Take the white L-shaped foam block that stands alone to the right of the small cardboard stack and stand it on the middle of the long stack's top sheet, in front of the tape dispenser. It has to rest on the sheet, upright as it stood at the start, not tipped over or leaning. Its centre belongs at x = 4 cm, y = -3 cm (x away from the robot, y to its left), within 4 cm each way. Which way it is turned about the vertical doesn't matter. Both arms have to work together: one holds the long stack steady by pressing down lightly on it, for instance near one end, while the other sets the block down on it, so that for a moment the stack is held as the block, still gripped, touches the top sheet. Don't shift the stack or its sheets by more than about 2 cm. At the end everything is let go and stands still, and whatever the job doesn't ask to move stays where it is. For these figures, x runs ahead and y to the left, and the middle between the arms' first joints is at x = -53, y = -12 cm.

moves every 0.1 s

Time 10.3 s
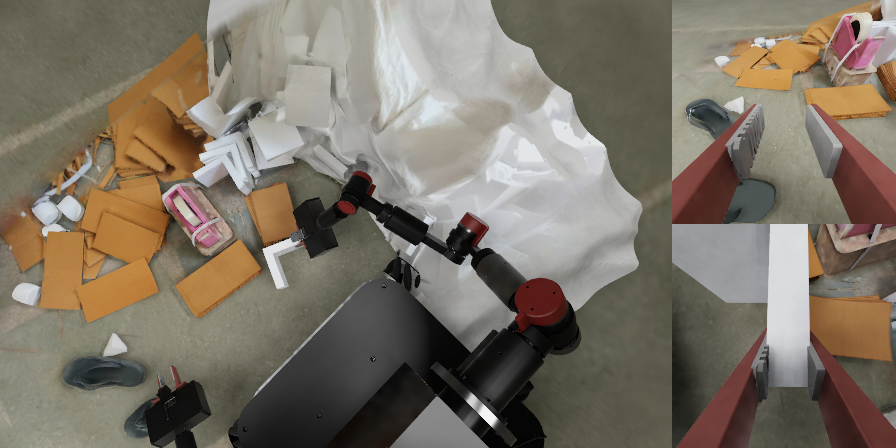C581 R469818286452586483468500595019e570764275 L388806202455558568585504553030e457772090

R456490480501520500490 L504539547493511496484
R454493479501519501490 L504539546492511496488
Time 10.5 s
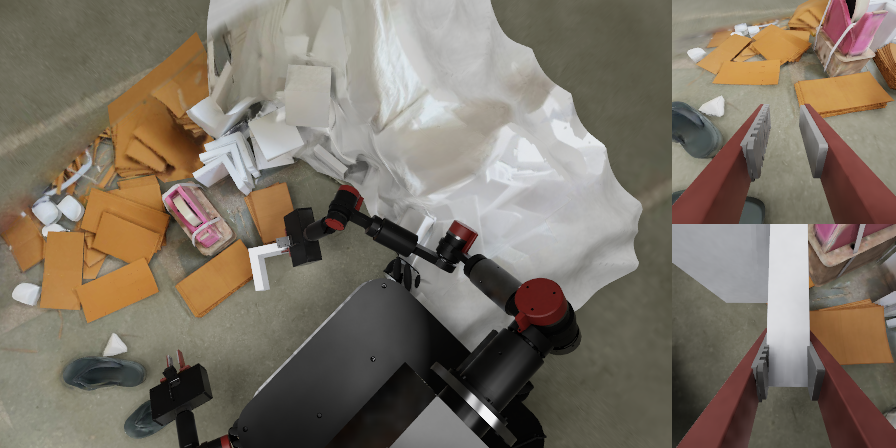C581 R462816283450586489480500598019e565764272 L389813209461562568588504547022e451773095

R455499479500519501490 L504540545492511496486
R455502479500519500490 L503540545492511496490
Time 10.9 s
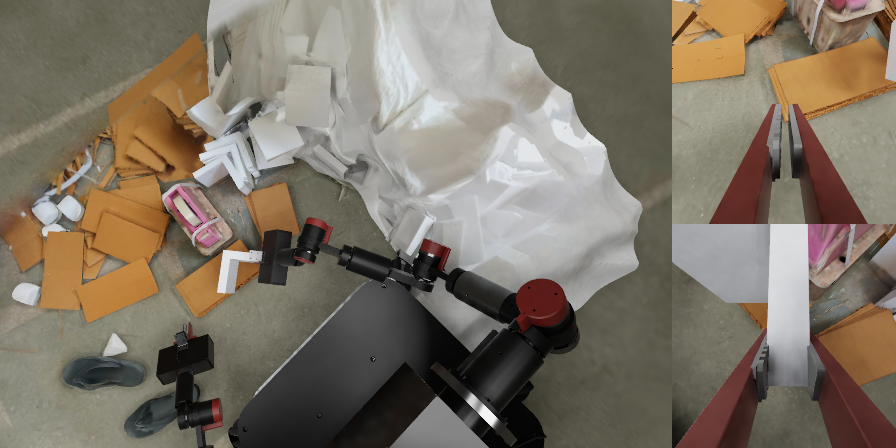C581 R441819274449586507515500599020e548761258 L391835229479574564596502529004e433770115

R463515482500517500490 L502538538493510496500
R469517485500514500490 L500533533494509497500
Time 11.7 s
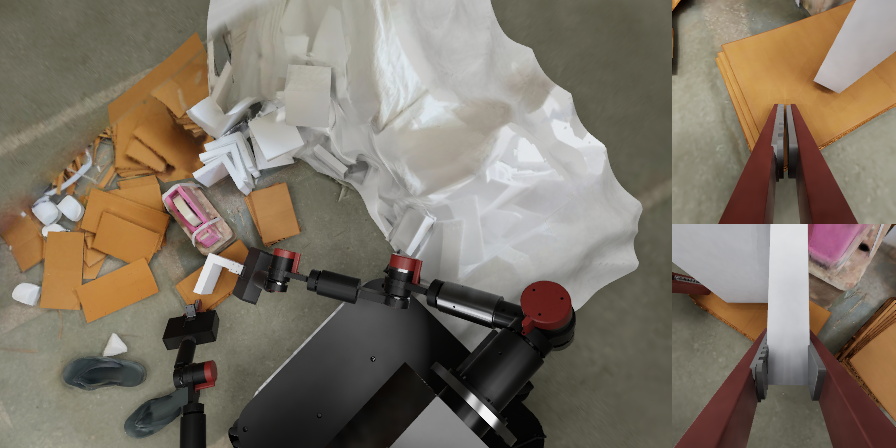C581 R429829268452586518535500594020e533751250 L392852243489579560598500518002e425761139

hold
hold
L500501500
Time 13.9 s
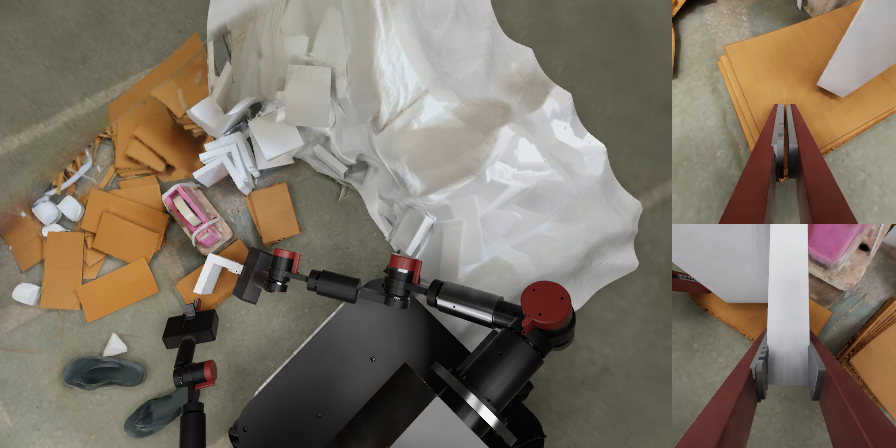C581 R428830268452586518535500594020e533751250 L392852244488578561598500518002e425761139

R500503500 L500501499
R500503500
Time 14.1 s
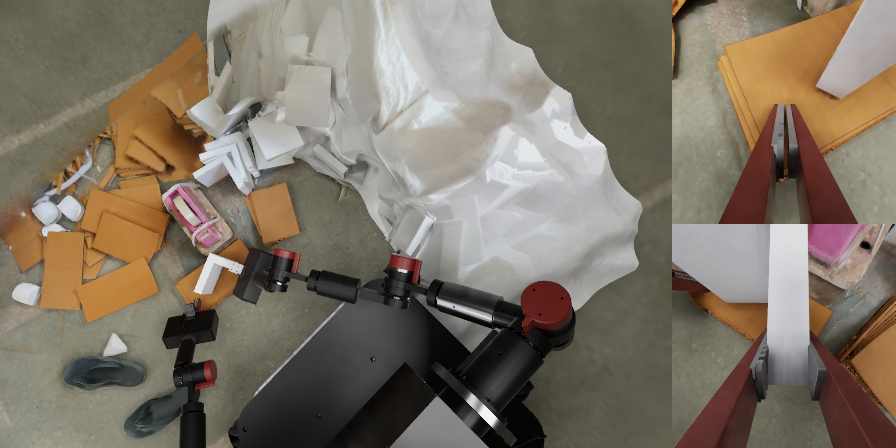C581 R429830268452586518535500594020e533751250 L392852244488578561598500518002e425761139

R500503500
R501504500 L501501499
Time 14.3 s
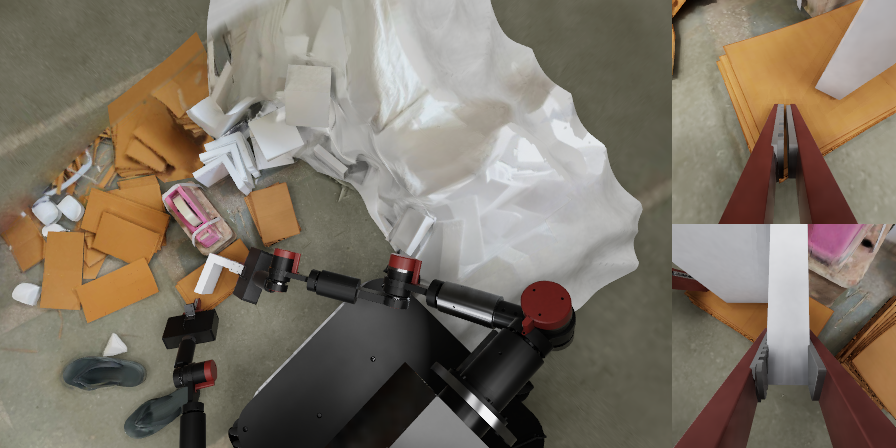C581 R429831268452586518535500594020e533751250 L392852244488578561598500518002e425761139

R500503500 L500501499
R500503499 L500501500
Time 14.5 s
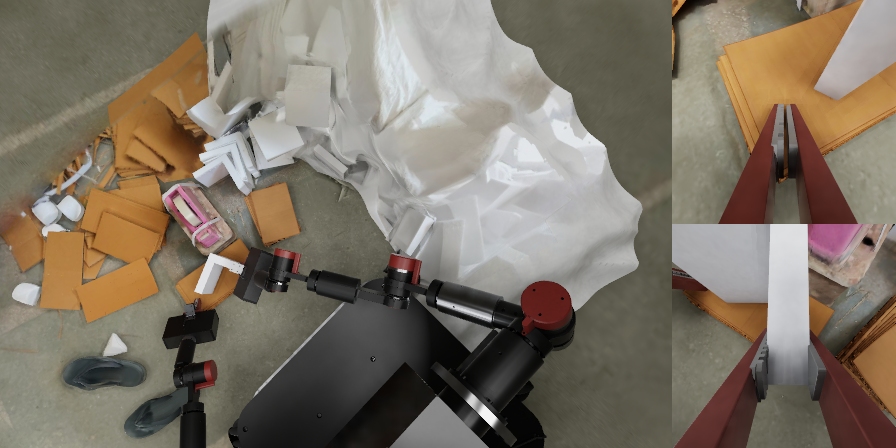C581 R428832268452586518535500594020e533750250 L392852244488578561598500518002e425761139

R500503500
R500504500
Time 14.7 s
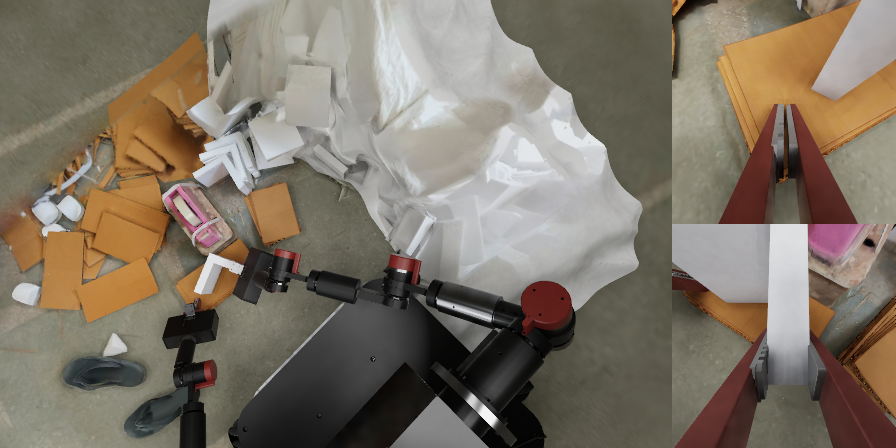C581 R428832268452586518535500594020e533750250 L392852244488578561598500518002e425761140

R500500500
R500500500
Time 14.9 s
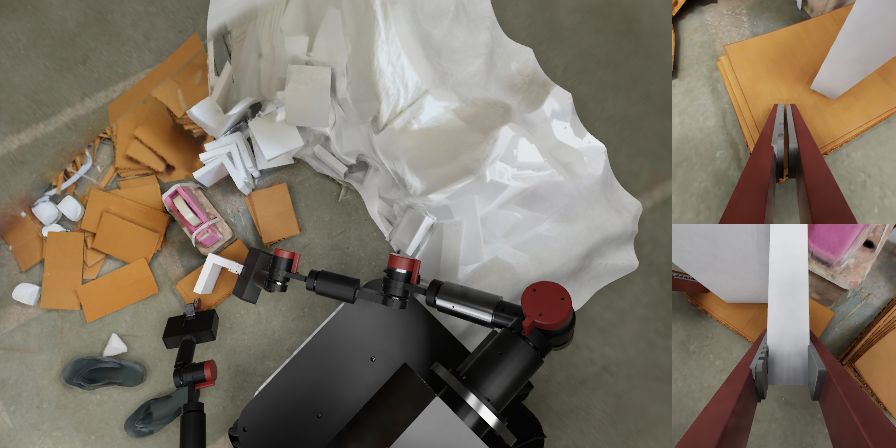C581 R428831268452586518535500594020e532750250 L392852244488578561598500518002e425761140

hold
L500501499
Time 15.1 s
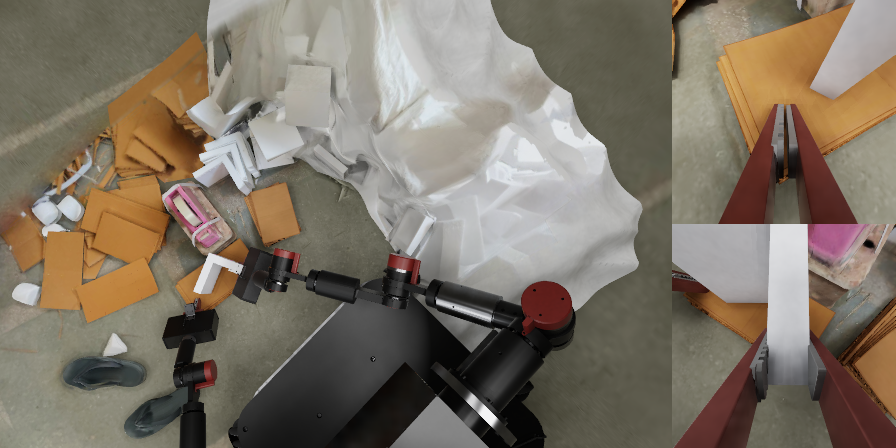C581 R428832268452586518535500594020e532750250 L392852244488578561598500518002e425761140

hold
hold
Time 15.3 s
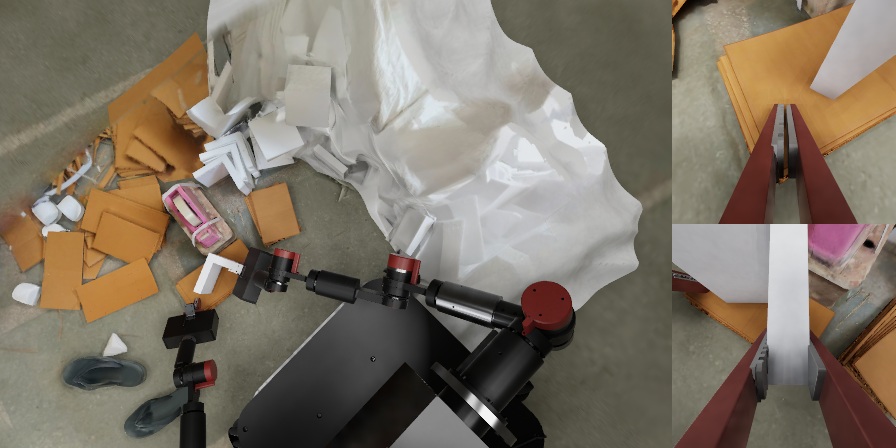C581 R428832268452586518535500594020e532750250 L392853244488578561598500518002e425761140

R500500500500500500524
R500500500500500500524
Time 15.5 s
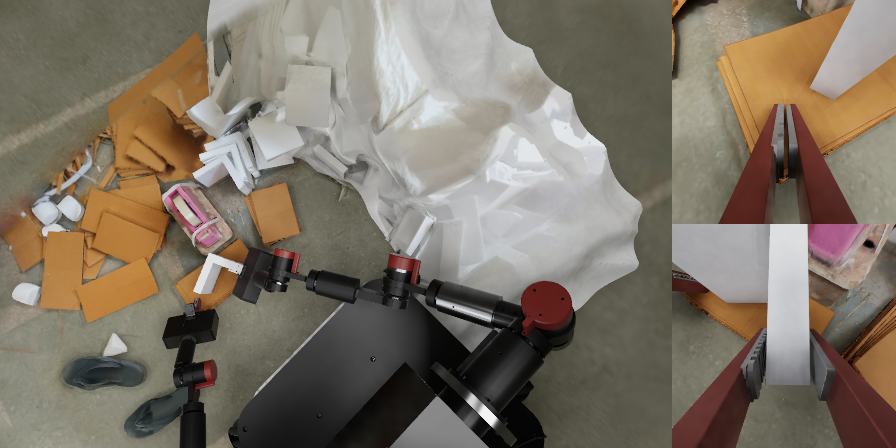C581 R428832268452586518535500594033e532750250 L392853244488578561598500518002e425761140

R500500500500500500516
hold
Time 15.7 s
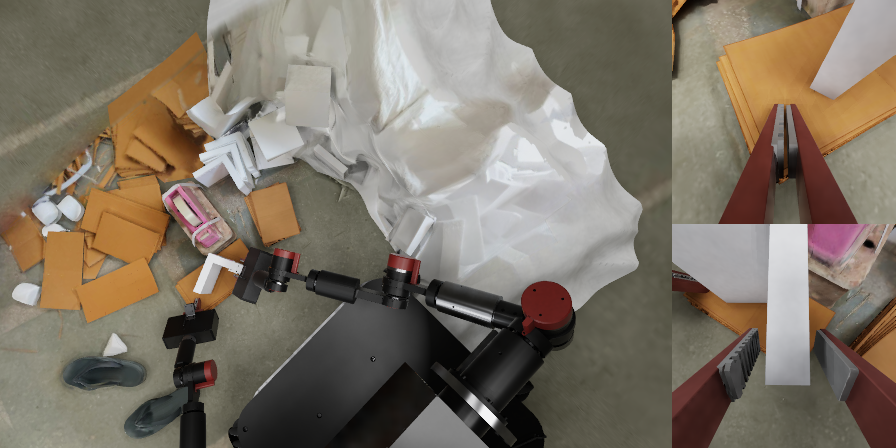C581 R428832268452586518535500594043e532750250 L392853244488578561598500518002e425761140

hold
hold
hold
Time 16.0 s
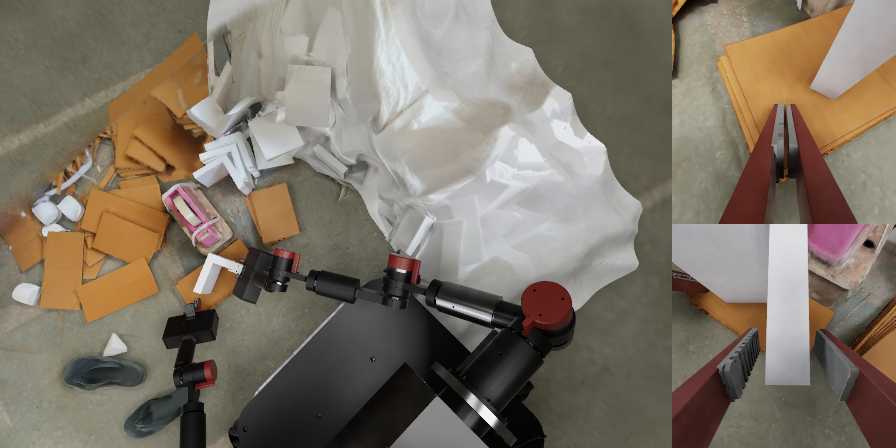C581 R428832268452586518535500594043e532750250 L392853244488578561598500518002e425761139

R502493499500500500526 L500493498
R504485499500500500526 L501486497
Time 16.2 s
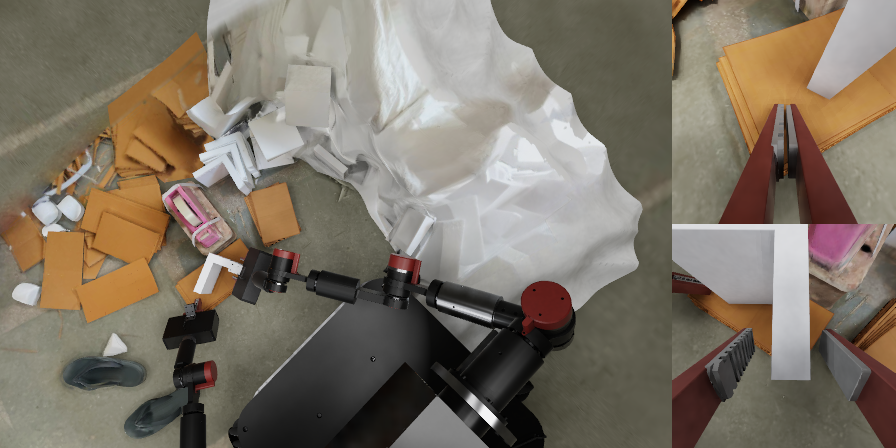C581 R428829268451585518535500594058e533751250 L392851244489578561598500518002e425762137

R508473497500500500517 L501475492
R513464496500500500505 L502465487
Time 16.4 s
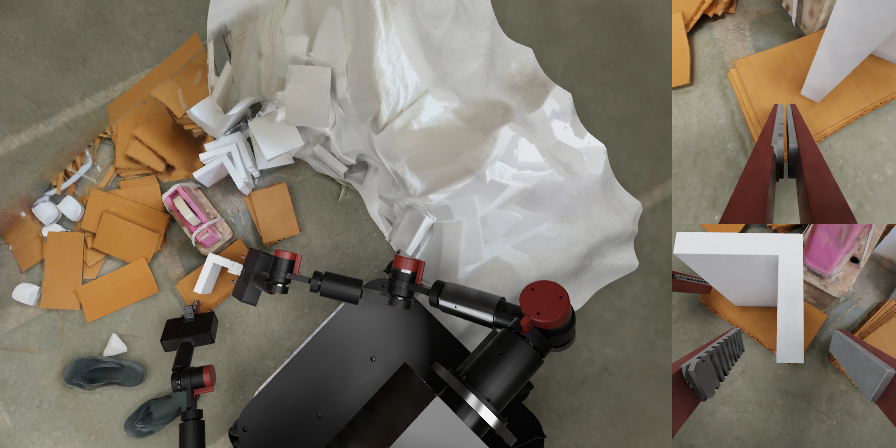C581 R430822267451585518535499594069e536754250 L393844242489578561598500518002e424763132

R516461495 L502465480
R518462495 L503467476
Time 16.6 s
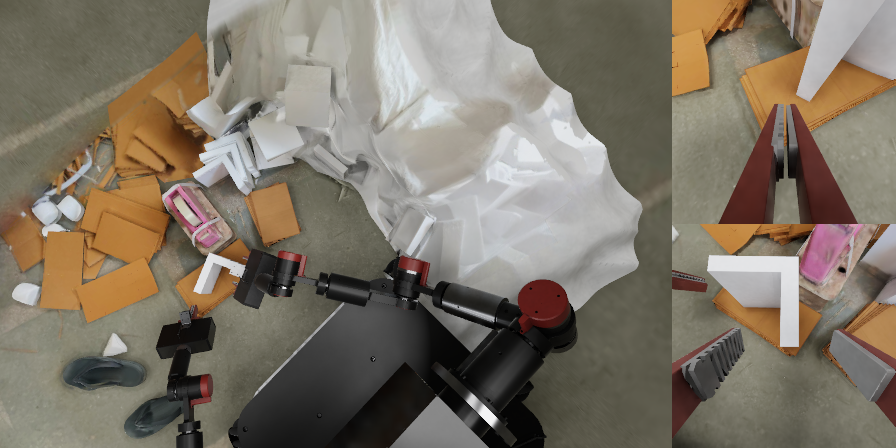C581 R433814266451585518535500594069e539756249 L394836238489578561598500518002e423765126

R510479497 L502483484
R503496499 L501497494
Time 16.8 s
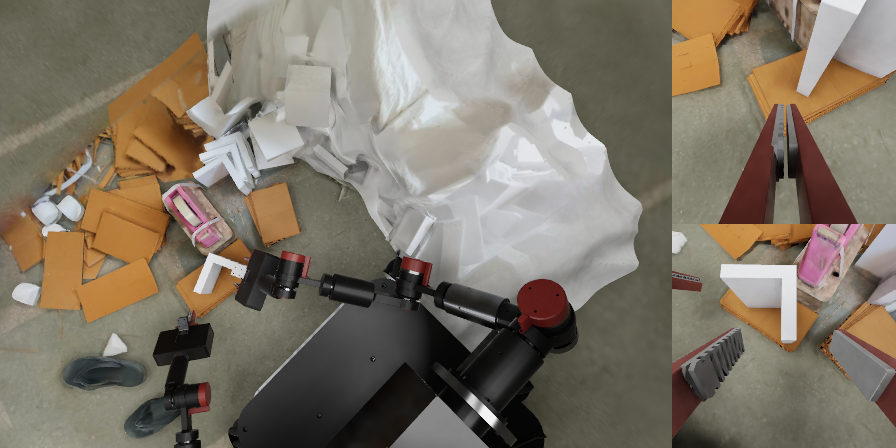C581 R434810265451585518535500594069e540757249 L393833236489578561598500518002e423765122

hold
hold
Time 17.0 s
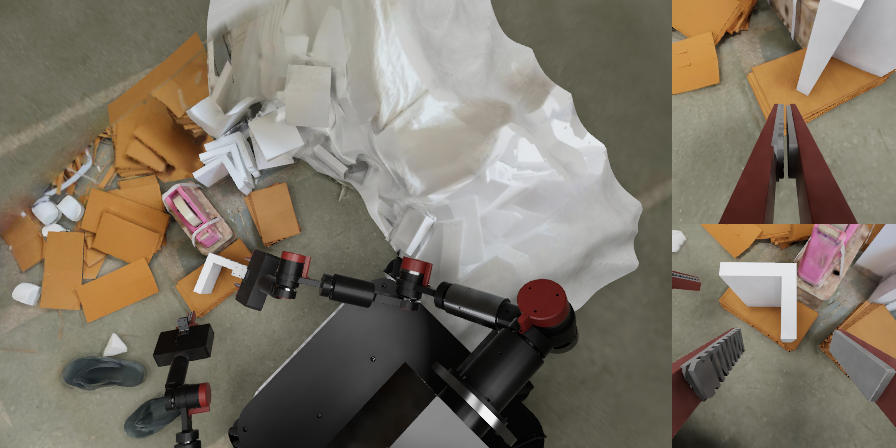C581 R435810265451585518535500594069e541757249 L394834235489579561598500518002e423765122

hold
hold
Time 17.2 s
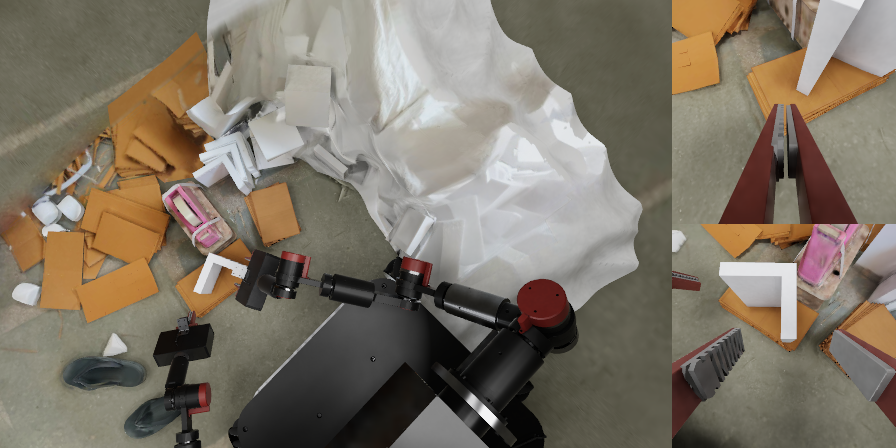C581 R435810265451585518535500594069e541757249 L394834235489579561598500518002e423766122

hold
hold
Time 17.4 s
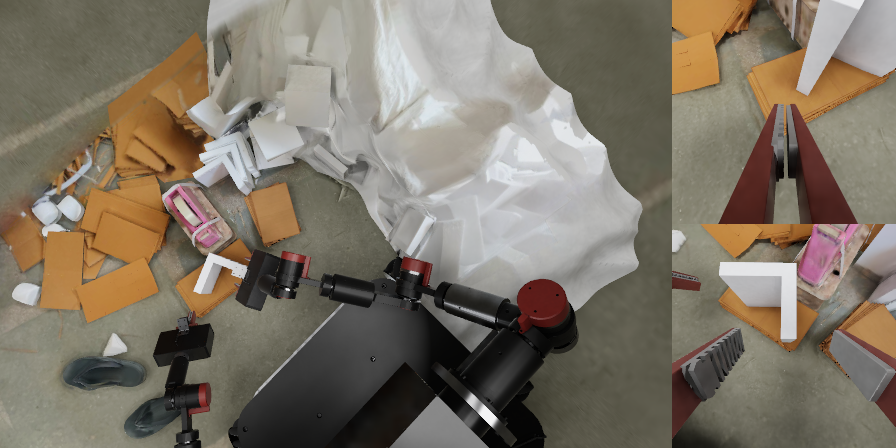C581 R435811265451585518535500594069e541757249 L394834235489579561598500518002e423766122

hold
hold
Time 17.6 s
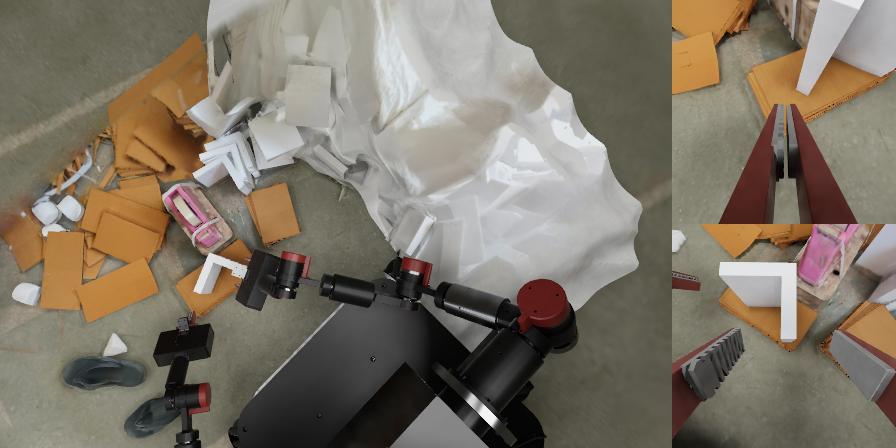C581 R435811265451585518535500594069e541757249 L394834235489579561598500518002e423766122

hold
hold
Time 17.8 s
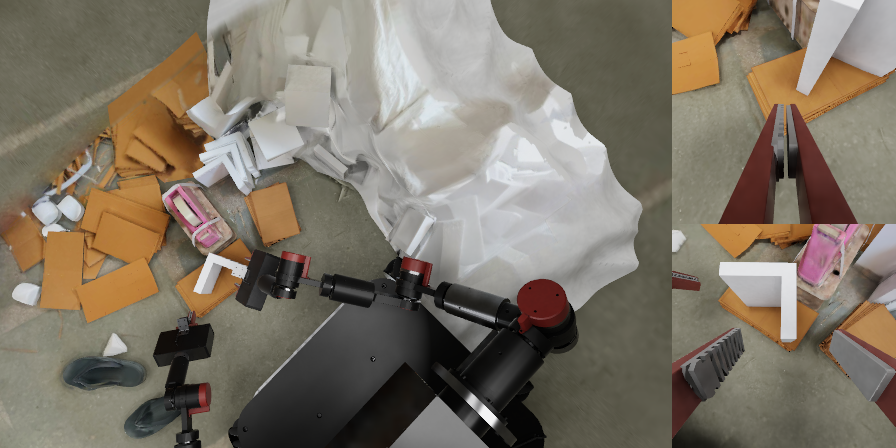C581 R435811265451585518535500594069e541757249 L394834235489579561598500518002e423766122

hold
hold
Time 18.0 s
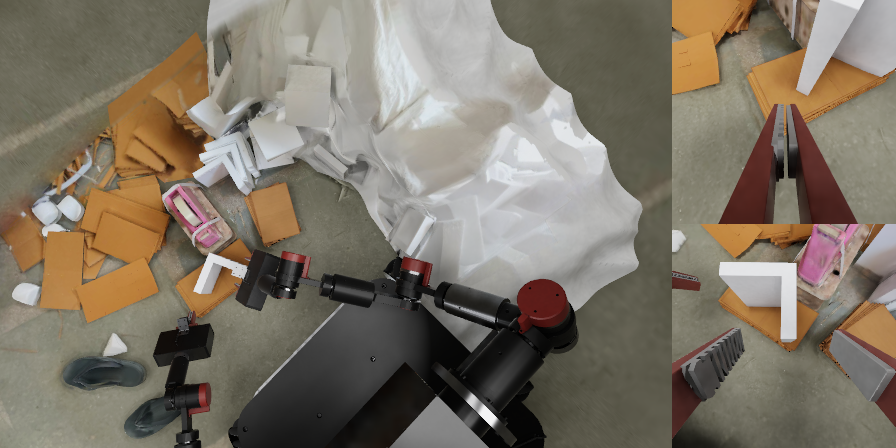C581 R435811265451585518535500594069e541757249 L394834235489579561598500518002e423766122

done
